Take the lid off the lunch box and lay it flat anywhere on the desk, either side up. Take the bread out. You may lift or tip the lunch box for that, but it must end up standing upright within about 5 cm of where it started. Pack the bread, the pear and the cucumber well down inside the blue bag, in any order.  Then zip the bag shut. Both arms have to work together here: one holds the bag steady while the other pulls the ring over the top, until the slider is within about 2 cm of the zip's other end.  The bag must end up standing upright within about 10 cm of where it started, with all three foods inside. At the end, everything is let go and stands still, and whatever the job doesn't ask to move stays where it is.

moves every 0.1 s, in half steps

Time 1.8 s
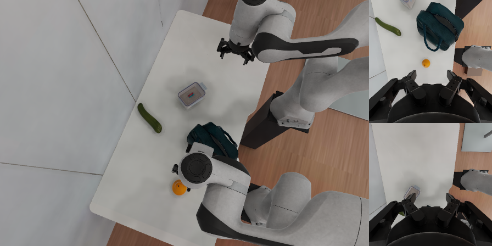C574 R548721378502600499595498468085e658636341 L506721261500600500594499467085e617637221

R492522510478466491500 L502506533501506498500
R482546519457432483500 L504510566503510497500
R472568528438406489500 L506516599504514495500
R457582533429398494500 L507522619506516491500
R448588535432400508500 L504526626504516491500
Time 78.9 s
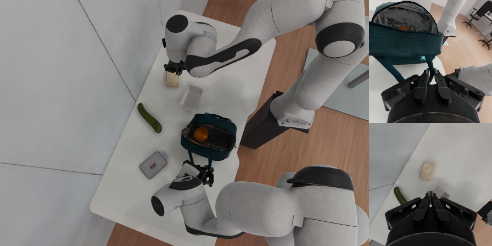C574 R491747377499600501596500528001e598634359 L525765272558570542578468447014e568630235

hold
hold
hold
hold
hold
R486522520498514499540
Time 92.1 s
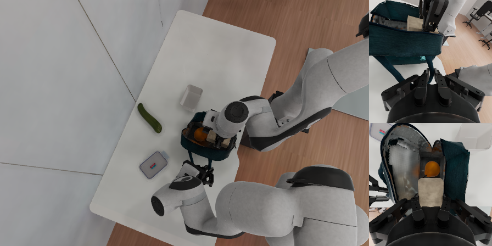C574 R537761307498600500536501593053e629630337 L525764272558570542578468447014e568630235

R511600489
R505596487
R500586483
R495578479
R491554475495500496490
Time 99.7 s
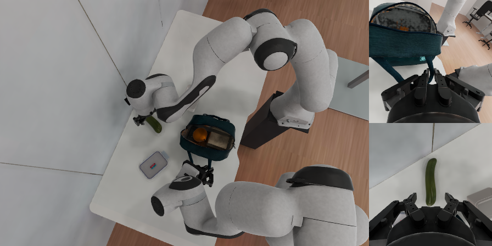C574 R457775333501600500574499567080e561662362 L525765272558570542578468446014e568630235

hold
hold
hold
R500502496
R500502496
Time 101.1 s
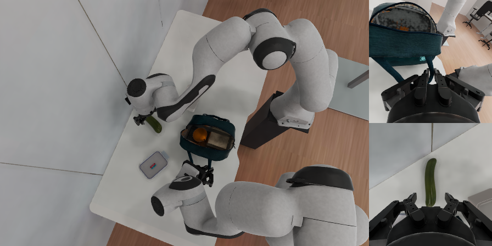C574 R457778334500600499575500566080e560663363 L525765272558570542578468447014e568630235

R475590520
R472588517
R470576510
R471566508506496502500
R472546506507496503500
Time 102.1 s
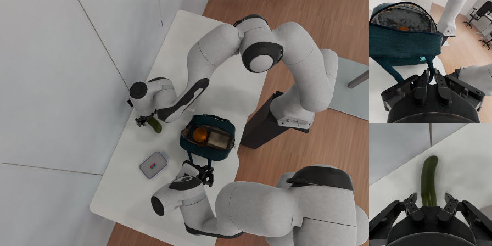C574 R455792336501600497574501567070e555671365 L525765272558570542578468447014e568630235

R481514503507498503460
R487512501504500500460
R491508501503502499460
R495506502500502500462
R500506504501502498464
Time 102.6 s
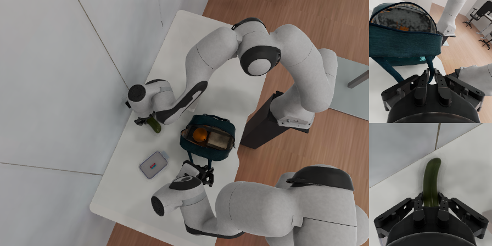C574 R453793336499600500573501568035e554673363 L525765272558570542578468447014e568630235

R502506505501504498464
R504506506501504498465
R505502504501502498466
R504494501500500500470
R501488498500500500479
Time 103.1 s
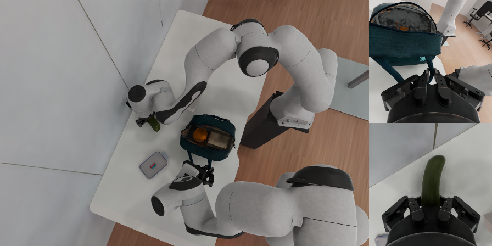C574 R453795337500600500574500567008e553674363 L525765272558570542578468447014e568630235

R501486498500500500488
R506482496
R506484496
R508486497
R509486495
R509486495
R509486495
R509486495
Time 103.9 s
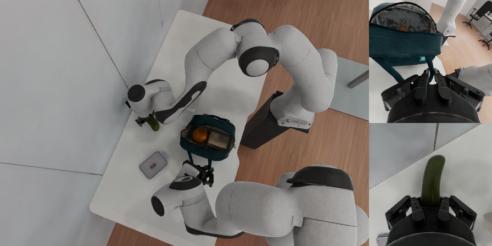C574 R453794337500600500574500567000e553674363 L525765272558570542578468447014e568630235

R508486497
R508488497
R509490499
R508496501
R508500501
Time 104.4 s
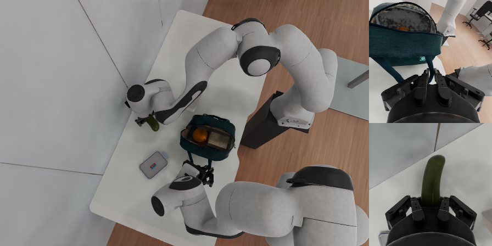C574 R453792336500600501574500567000e554673363 L525765272558570542578468447014e568630235

R508502501
R506502500
hold
hold
hold
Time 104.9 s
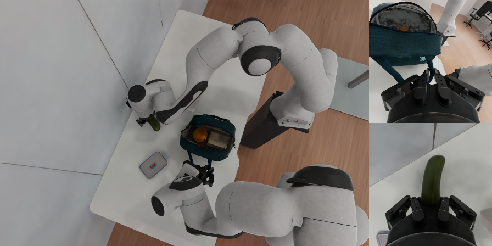C574 R454793336501600501574499567000e554673363 L525765272558570542578468447014e568630235

hold
R497500497
R497500497
R497502497
R497502497
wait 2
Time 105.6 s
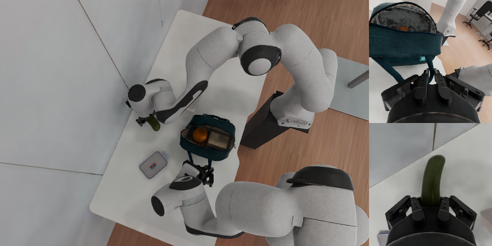C574 R454793336500600501574500567000e554672363 L525765272558570542578468447014e568630235

R499476497
R501452498
R503422497
R511398500
R524378499501494496500
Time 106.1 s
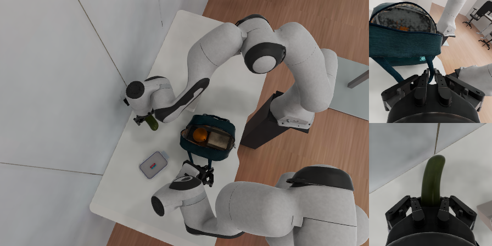C574 R452783335498600499575502566000e557668363 L525765272558570542578468447014e568630235

R535368499501488496500
R545362496501480496500
R552360494503476497500
R565364489503474497500
R575370484503474497500
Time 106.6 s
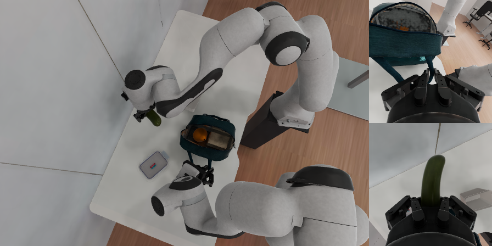C574 R458758332498600499568502573000e568654362 L525765272558570542578468447014e568630235

R592384478503474497500
R605396473503474497500
R622416468503474497500
R632430466503474497500
R641446465505474498500
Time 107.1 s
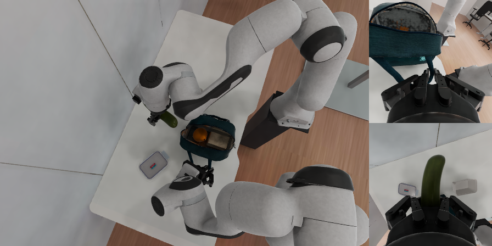C574 R476740323500600497557503582000e586640357 L525765272558570542578468447014e568630235

R643454464507474498500
R641462463506474500500
R639466462506474502500
R632468464507476505500
R626468463506476507500
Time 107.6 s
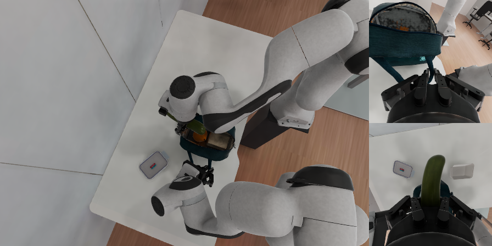C574 R502736313503600497545501589000e608631344 L525765272558570542578468447014e568630235

R620470463505476509500
R617470458505476509500
R611488458506480507500
R606506460504486506500
R577536472502490505500
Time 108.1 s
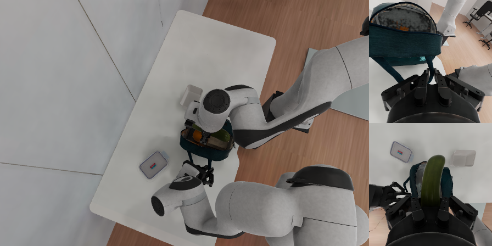C574 R523736305502600500537499593000e629631334 L525765272558570542578468447014e568630235

R547562484500492504500
R518578492499492504500e476496517
R504586491497494501500
R498592484496494500500
R493596480496494499500
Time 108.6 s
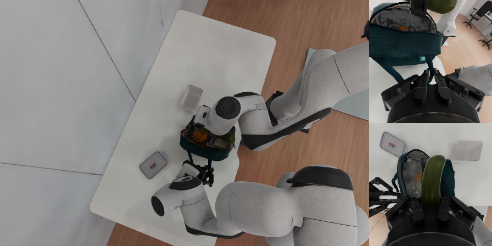C574 R528750307498600501536500593000e630631334 L525765272558570542578468447014e568630235

R493602484497494497500
R493606491497494497500
R491604494497494497500
R490600494497494497500
R491586486495494496500
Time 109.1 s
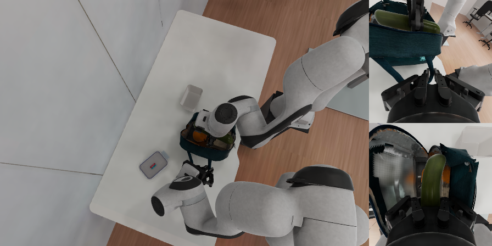C574 R530768310498600503535498593000e615630339 L525765272557570542578468447014e568630235

R486574480493494497500
R484548474493496497500
R484528474494496498500
R483512478
R480502479
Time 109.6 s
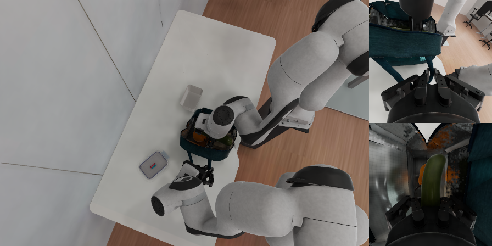C574 R531776310501600501535499594000e604632344 L525765272557570542578468447014e568630235

R478498480497496501540
R478498480497496501540
R479498481497496501540
R487502484498496499535
R494504489498498499523
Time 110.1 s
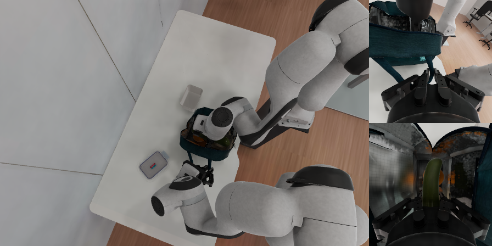C574 R528776308499600500534500594045e603632345 L525765272557570542578468447014e568630235

R500504496499500497510
hold
hold
R503498503
R504496501
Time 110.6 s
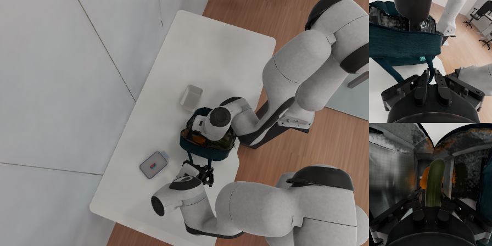C574 R528776307500600499534501594050e601633346 L525765272557570542578468447014e568630235

R504496501
R503496503
R500496504
R500496504
R500496504
R500496504
R500496504
R500496504
R500496504
R499496502
